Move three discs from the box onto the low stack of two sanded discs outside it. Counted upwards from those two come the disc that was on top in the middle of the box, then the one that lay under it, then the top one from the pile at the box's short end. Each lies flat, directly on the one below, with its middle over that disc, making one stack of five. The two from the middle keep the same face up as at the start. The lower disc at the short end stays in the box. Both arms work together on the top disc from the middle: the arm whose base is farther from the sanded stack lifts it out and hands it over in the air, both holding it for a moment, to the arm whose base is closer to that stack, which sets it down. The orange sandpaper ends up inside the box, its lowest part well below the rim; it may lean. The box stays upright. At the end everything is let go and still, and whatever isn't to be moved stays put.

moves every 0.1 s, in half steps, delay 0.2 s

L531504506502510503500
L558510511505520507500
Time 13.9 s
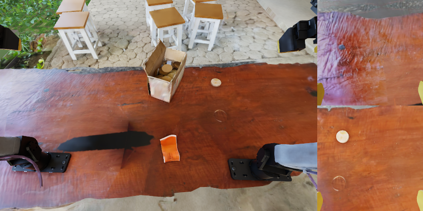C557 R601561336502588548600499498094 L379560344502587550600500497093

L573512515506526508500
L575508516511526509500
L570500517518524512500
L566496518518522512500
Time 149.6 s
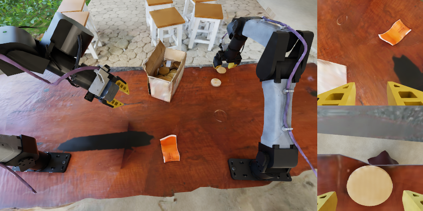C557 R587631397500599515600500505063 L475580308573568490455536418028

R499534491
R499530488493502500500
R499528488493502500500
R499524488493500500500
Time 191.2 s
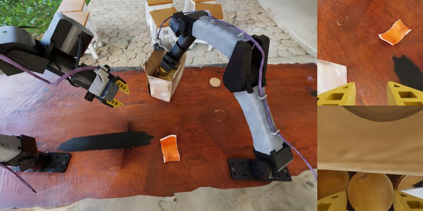C557 R505613378449586501536520591043 L475580308573568490455536418028

R480472516521506517500
R476472521524508517495
R473472524525508519495
R468472527526508521495
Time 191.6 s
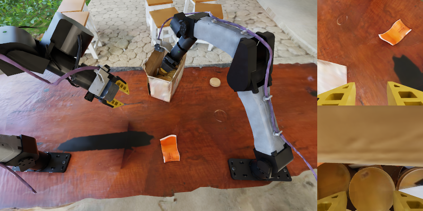C557 R505613377447585504536519591042 L475580308573568490455536418028

R467472526526506521500
R470472523521506517500
R474472518518504512500
R477472513516504509500
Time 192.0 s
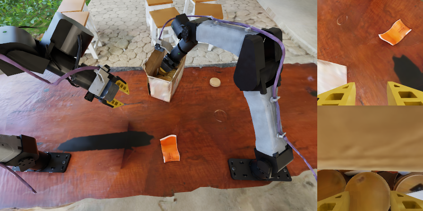C557 R504613379442581510538515591037 L475580308573568490455536418028

R480472514515502507500
R482472513515502507500
R484472511513504505500
R485474510513502505500
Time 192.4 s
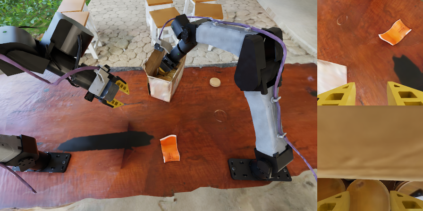C557 R503613380441580511538515591037 L475580308573568490455536418028

R490474510512502504500
R494472509509502503500
R497474507509502503500
R499474506507502503500
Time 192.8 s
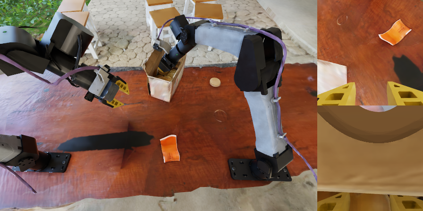C557 R501613380440579513538513592036 L475580308573568490455536418028

R499474506507502503500
R499474506505500504500
R499474506505500504500
R499476506
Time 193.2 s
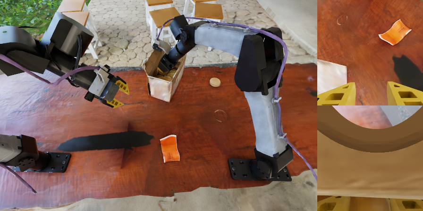C557 R501613380440579515539512591036 L475580308573568490455536418028

R499478506
R498484504
R498490504
R498494504
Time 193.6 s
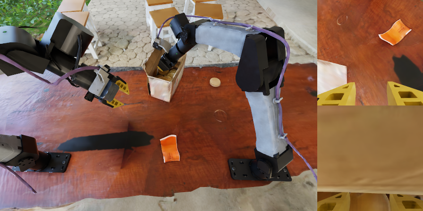C557 R501611380440578516539511592036 L475580308573568490455536418028

R499494503
R499494503
R499494503
R499494503
R499496503
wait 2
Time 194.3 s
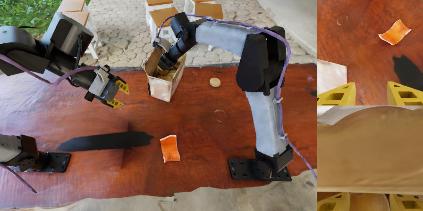C557 R501611381439578517539511592036 L475580308573568490455536418028

hold
hold
R499506498
R499512498
R500518500
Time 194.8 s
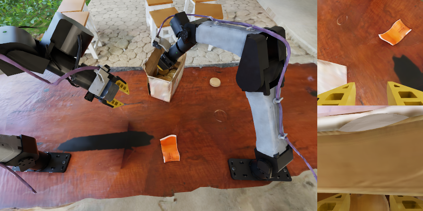C557 R501610381439577517538511592036 L475580308573568490455536418028

R502524499
R504532495
R504538492
R504542492
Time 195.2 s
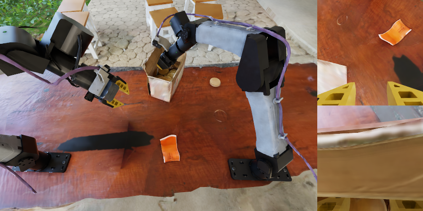C557 R500610382438576518538509592036 L475580308573568490455536418028

R504540492
R505536494
R504532492495500496500
R504528492495500496500
